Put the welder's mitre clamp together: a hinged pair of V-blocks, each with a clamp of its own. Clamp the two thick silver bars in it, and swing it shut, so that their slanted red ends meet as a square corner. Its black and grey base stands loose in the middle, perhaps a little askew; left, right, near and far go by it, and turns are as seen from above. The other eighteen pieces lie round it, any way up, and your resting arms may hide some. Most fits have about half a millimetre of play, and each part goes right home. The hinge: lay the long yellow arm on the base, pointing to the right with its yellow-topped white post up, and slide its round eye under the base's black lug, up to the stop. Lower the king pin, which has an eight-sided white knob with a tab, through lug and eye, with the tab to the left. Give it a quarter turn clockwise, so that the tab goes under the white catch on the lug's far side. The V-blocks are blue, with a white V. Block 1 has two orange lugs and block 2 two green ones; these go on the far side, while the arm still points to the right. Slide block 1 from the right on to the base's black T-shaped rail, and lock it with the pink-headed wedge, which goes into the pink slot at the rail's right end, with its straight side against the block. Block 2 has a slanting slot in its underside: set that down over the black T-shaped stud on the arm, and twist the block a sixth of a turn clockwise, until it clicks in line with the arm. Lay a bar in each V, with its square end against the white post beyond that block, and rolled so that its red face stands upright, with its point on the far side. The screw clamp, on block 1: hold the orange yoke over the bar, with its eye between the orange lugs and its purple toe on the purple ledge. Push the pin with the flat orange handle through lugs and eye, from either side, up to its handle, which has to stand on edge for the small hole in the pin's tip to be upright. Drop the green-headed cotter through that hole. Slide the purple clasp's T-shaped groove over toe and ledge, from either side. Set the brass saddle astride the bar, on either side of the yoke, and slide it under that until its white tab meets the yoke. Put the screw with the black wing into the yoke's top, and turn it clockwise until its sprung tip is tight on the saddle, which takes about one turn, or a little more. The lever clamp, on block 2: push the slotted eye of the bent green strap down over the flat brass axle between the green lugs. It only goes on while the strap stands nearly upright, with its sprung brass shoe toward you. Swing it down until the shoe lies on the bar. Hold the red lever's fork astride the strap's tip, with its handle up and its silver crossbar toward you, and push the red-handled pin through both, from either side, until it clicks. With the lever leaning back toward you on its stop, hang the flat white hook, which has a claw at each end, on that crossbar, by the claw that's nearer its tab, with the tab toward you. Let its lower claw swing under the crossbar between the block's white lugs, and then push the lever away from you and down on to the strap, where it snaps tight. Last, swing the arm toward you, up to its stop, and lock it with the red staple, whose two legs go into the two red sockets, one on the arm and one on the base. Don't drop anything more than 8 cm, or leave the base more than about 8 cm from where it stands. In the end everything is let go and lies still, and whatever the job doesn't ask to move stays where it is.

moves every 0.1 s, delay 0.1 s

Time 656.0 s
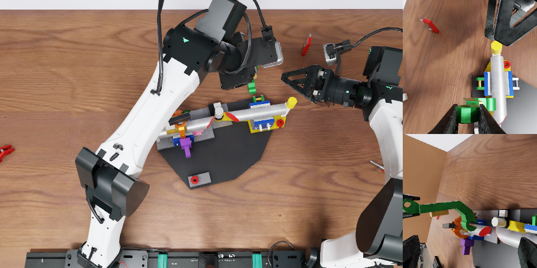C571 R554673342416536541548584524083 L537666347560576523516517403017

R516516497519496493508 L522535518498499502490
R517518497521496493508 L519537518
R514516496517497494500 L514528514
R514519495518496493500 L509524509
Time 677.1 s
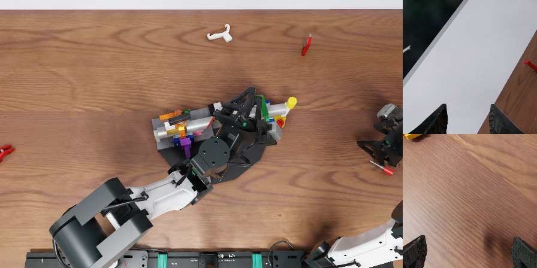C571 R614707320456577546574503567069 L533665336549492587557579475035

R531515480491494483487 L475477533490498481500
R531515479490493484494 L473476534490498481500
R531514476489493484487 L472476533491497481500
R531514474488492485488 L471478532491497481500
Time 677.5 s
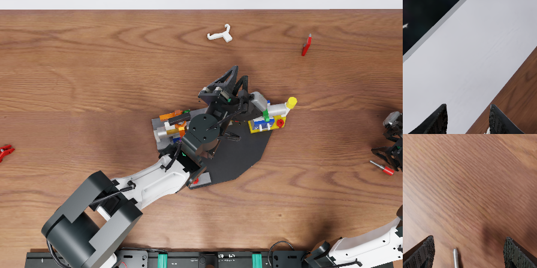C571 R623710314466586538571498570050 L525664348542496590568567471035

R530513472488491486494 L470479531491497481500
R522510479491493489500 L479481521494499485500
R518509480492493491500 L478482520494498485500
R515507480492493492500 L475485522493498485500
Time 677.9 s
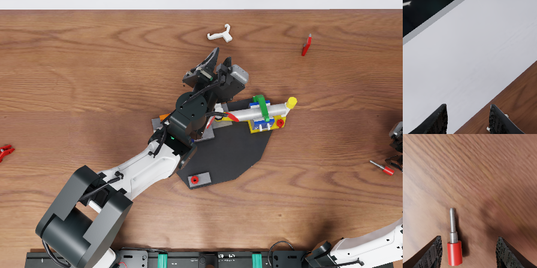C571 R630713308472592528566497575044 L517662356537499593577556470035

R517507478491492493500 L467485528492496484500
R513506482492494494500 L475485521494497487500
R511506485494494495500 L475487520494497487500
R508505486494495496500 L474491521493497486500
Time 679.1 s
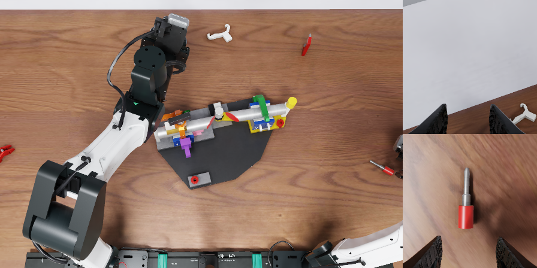C571 R635714300476596518559500580044 L488660375518511598595524480035

R502502496 L461506520491493486500
R502502497 L457506520491492485505
R502502497 L458506518491492484505
R502502497 L459506516491492484500
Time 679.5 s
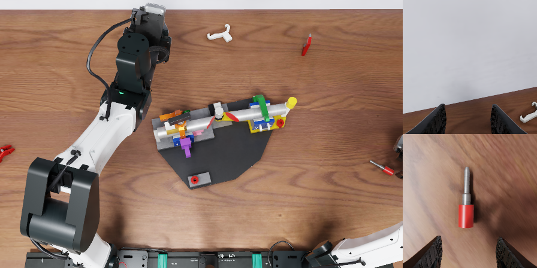C571 R635714300476596518560500580044 L476662380510518598598513487038

R502502497 L458506514492492484500
R502502497 L457506513492492483500
R502502497 L458507512492492484500
R501501497 L458508510492491483500
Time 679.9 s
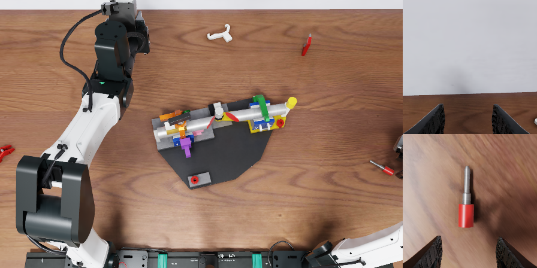C571 R636715300476596517559500581044 L462664384502526597600500498039

R501501498 L459508508493491484500
L461507507494492484500
L472505506495494488500
L477505504496495489500
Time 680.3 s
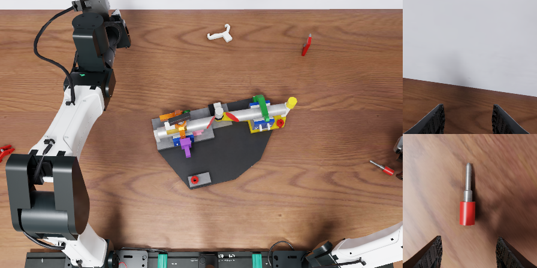C571 R636715300477596516559501581044 L448667387495533594599486510039

L481504503496496490500
L479505502496496490500
L479505502497496491500
L483504502497497492500
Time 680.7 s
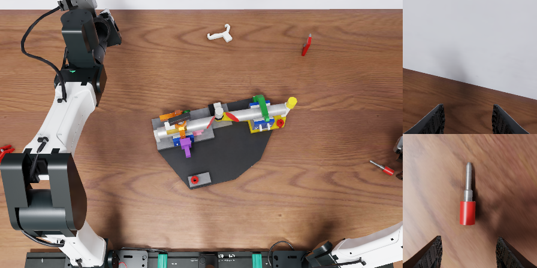C571 R636715300477596516559501581044 L443668387493536593597480515039

L486504502497497493500
L487503502497498494500
L487503502498498494500
L486503502498497494500
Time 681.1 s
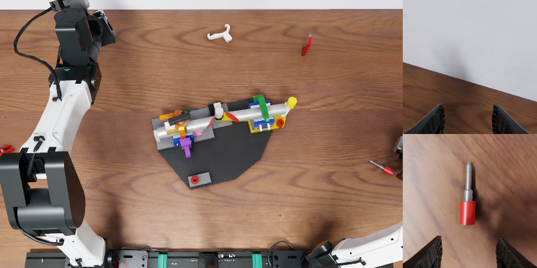C571 R636715300477596516559501581044 L440668387492538592596477518039

L487504502497498494500
L490503501498498495500
L492502501499499496500
L495502501499500497500
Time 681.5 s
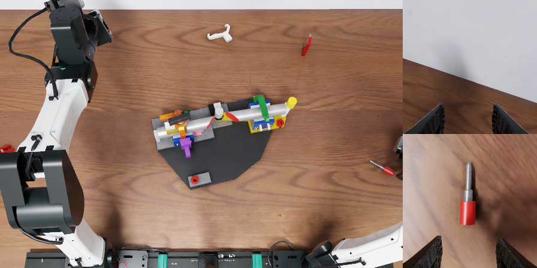C571 R636715300477596516559501581044 L438669387491539592595476520039

L495502501499500497500
L495502501499500497500
L495502501499500497500
L495502501499500497500
L495502501499500497500
L495501501499499497500
L497501501
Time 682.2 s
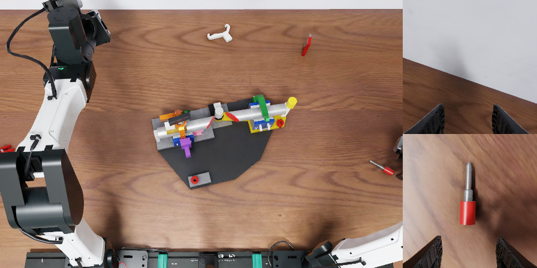C571 R636715300477596516559501581044 L437670387491540591594474520039

hold
L485503499497496495500
L470507497495493492500
L463508497495490490500
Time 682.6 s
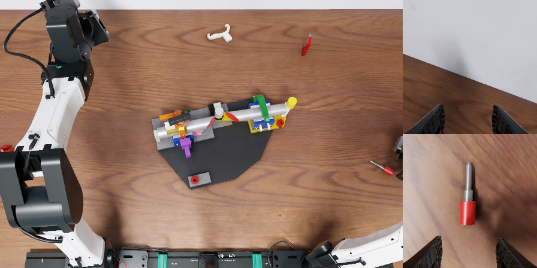C571 R636715300477596516559501581044 L433671387490543590593471524039

L460508496495489488500
L463509495495489487500
L466507494496490488500
L465508492496489487500
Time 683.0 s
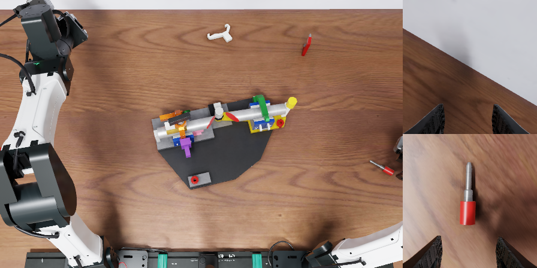C571 R636715300477596516559501581044 L419674385484551585584463538039

L465509491496488487500
L468508492497489488500
L467509490497489487505
L466510487496488486505
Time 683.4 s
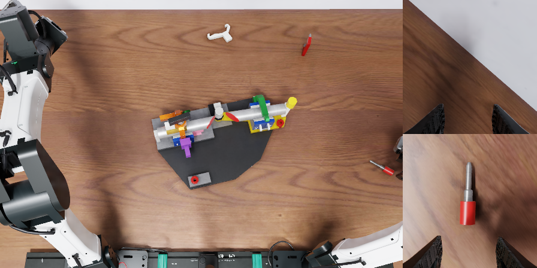C571 R636715300477596516559501581044 L407677382480557579574455551041

L470508488497489488500
L469509487497488488500
L470510485496488487500
L473509486497489488500
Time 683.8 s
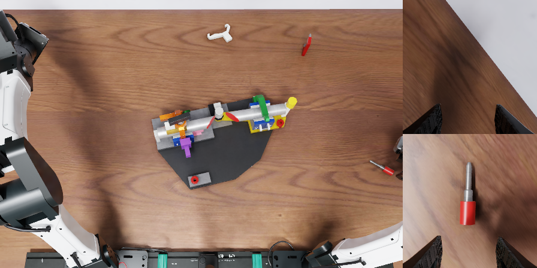C571 R636715300477596516559501581044 L396681376478565573560450563043

L471509484497488487500
L470510482497487487500
L475509485498489488500
L474511482497488488500
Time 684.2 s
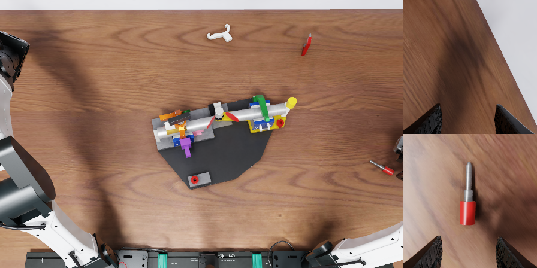C571 R636715300477596516559501581044 L385684370476570567543446572043

L474512480497487487500
L478509483498489489500
L476510480497488488500
L476511477497487486500
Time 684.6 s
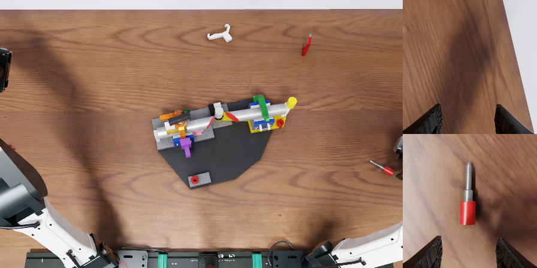C571 R636715300477596516559501581044 L376688363477576560527445579043

L481509482498489489500
L480511478498487488500
L481512476497487486500
L484510480498489488500
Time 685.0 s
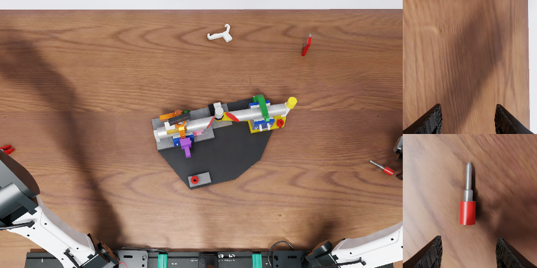C571 R636715300477596516559501581044 L369692355480582554508446584043

L482511478498487488500
L483513474497486486500
L488510480497489489500
L486511476497488488500
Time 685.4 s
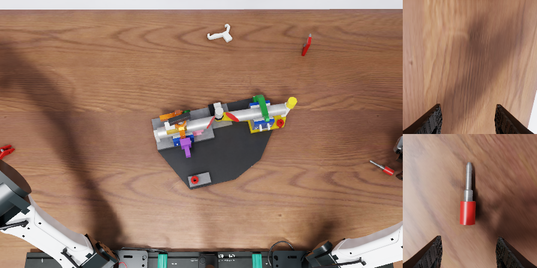C571 R636715300477596516559501581044 L363696347483586548489450586043

L487512473497487486500
L490510480498490489500
L489512477498488488500
L492514473497487485500
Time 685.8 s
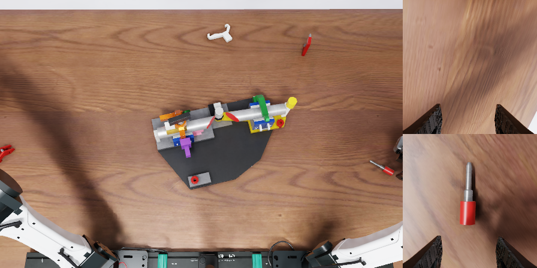C571 R636715300477596516559501581044 L358699339488590543472455585043

L492516467497484482500
L490517464497483481500
L495517465497483480500
L499517468497484480500
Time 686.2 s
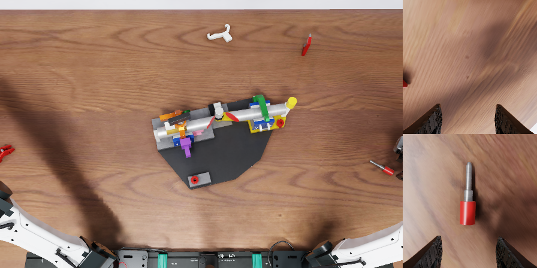C571 R636715300477596516559501581044 L355704326500593537450468580043

L504517470497486479500
L507516473498487480500
L506512482499491486500
L509511487499493487500
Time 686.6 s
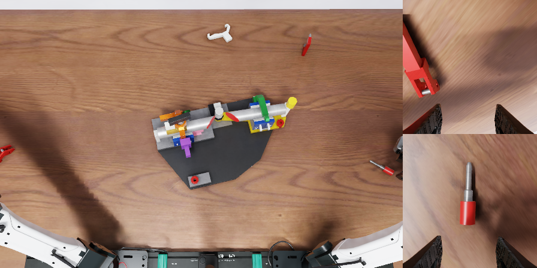C571 R636715300477596516559501581044 L355709316512593534433482572043

L513511488499495487500
L513512488499495487500
L511511489500496488500
L512510491500497489500
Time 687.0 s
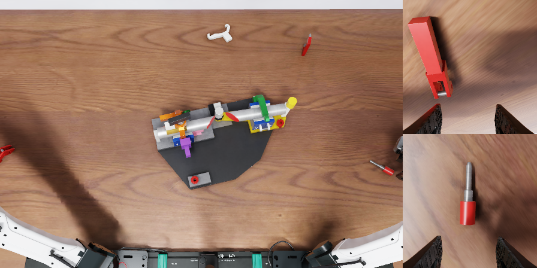C571 R636715300477596516559501581044 L357711312520592535429490569043

L512510493500498490500
L512509495499498491500
L513509495499499491500
L513509494499499492500
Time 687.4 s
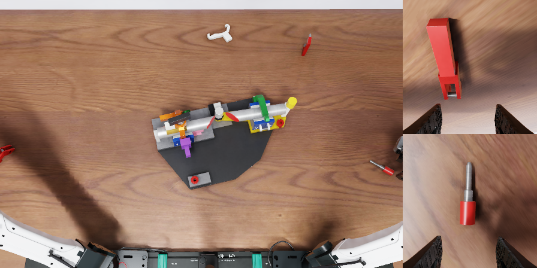C571 R636715300477596516559501581044 L360713311526590535427495568043

L512508495499499492500
L511507495499499493500
L510507495499499494500
L508506496499499496500
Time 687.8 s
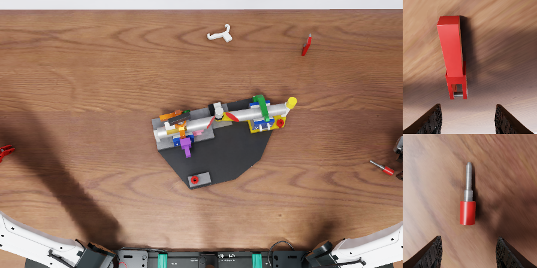C571 R636715300477596516559501581044 L361714311529589535426497567043

L508506496499500496500
L508506496499500496500
L508506496499500496500
L508506496499500496500
L508506496499500496500
L508506496499500496500
L506505497499500497500
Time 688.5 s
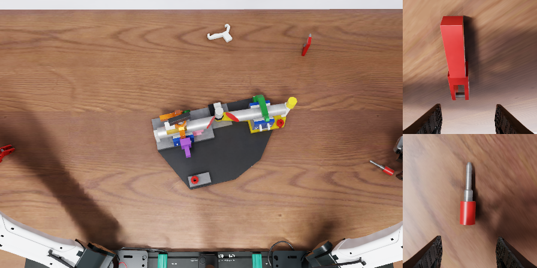C571 R636715300477596516559501581044 L362714310531588535426499567043

L504503499
L503502499
L503502499
L503502499
L503502499
L503502499
L502502499
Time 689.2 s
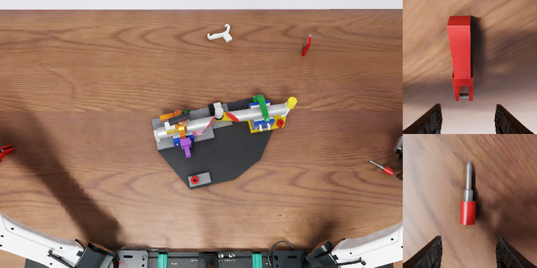C571 R636715300477596516559501581044 L362715310531588535426500567043

L502502499
hold
hold
hold
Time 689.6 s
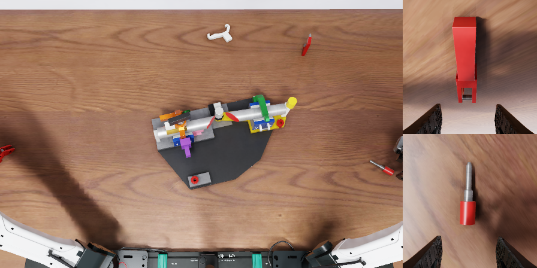C571 R636715300477596516559501581044 L363715309532588535426501567043

hold
R498505501 L501503502
R496511502 L503507503500500501500
R493516502 L504509504500499502500
R489521500 L505508506
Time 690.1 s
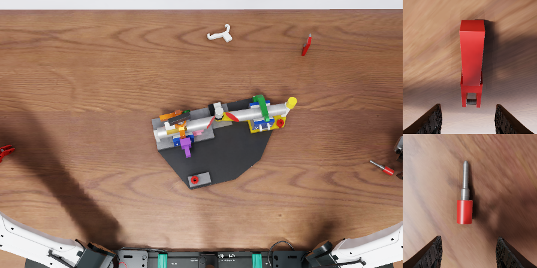C571 R637716300479596517559499581044 L364718309533588534426502567043

R488520499498501502500 L504505507
R488517501498500502500 L502502509501499503500
R489512501 L501498510501500504500
R491511501 L502497511501501503500
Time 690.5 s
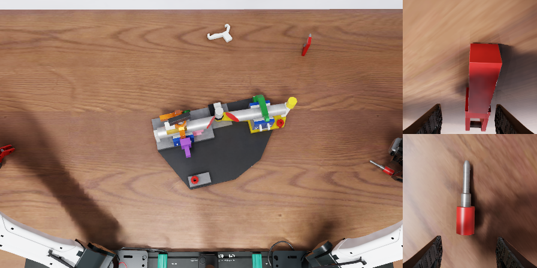C571 R636720300478596517559499581044 L365723308533588534425503566043

R491511500 L502497511501501503500
R491512500 L502499511501501503500
R490511499 L503499510
R490512500 L503499510
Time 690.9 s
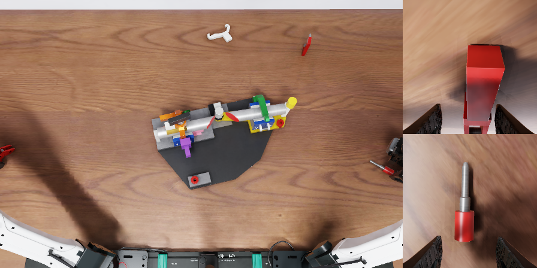C571 R635722300478596517559499581044 L366724309533588534425502566043

R490512500 L502500511
R491511500 L501499510
R491508499 L501498509
R492507499 L501497508
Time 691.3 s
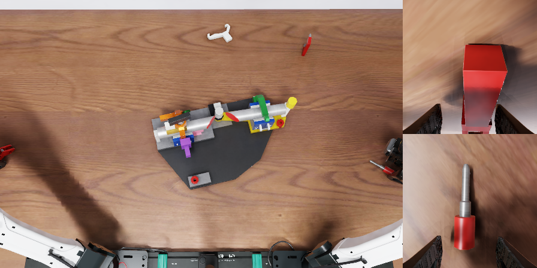C571 R635724301478596517559499581044 L366725310532588534425502566043

R492506499 L501497507
R492506499 L501497506
R492506499 L500497505
R492506499 L500497505
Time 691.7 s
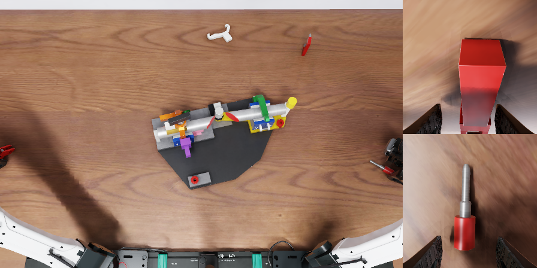C571 R635724301478596517559499581044 L366725311532588534425502566043

R492506499 L500497505
R494504500 L500497504
R497502500 L500497502
R499502500 L499497501
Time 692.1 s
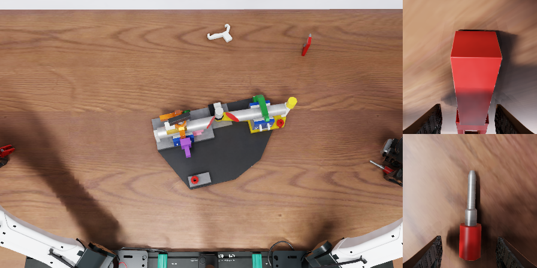C571 R633725301477596516559501581044 L367725312532588534425501566043

L499497500
L499497500
L499497500
L498496500
L498496501
L498496500
L498496501
L498496501
L498496500
L498496501
L498496501
L498496501
L498496501
L498496500
L498496502
L499496504
L498496504
L498496503
L497496502
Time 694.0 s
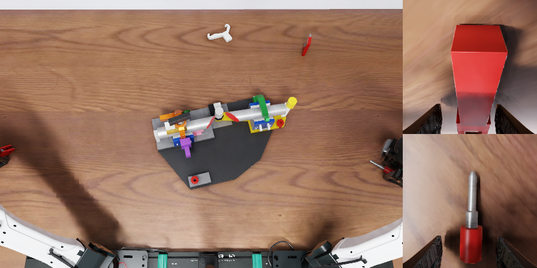C571 R633725301477596516559501581044 L367725312532588534425502566043

L497496502
L497496502
L497496502
L497496501
L497496501
L497496502
L497496502
L497496501
L497496501
L497496501
L497496501
L497496501
L497496502
L497496502
L497496501
L497496501
L497496501
L497496501
L497496501
L497496501
L497496502
L497496501
L497497501
L498497501
L498497501
L498498500
L498498501
R500500500500500500460 L499498500501500501460
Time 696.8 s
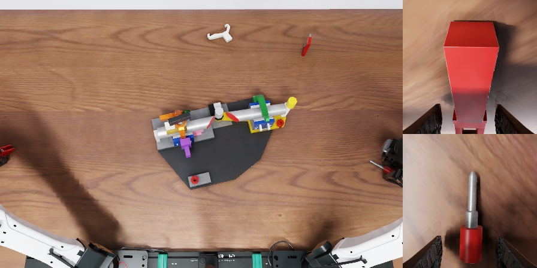C571 R633725301477596516559501581044 L367725313532588534425501566043

R500499500500500500460 L499498500501501501460
R500499500500500500480 L499498500501501500480
R500500500500500500485 L500498500500501500482
R500500500500500500485 L499498500501500500482
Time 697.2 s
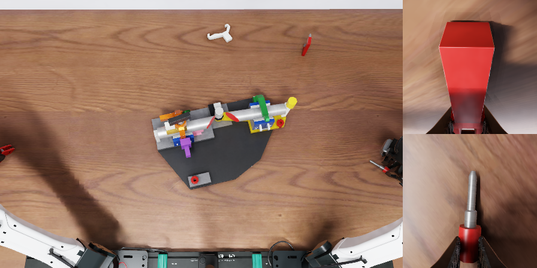C571 R633725301477596516559501581015 L366725313531588535425500566019

R500499500500500500485 L499498500501500500482
L500490500
L500482499
L501470502500502501490
L502460505501503503490
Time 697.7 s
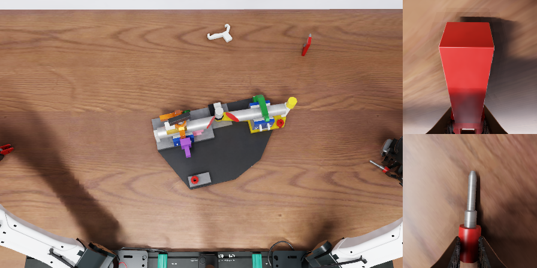C571 R633725301477596516559501581015 L367722313533588534425502566019

L507467519500508507490
L514478530499513511490
L518491529497514509490
L521496527496515509490
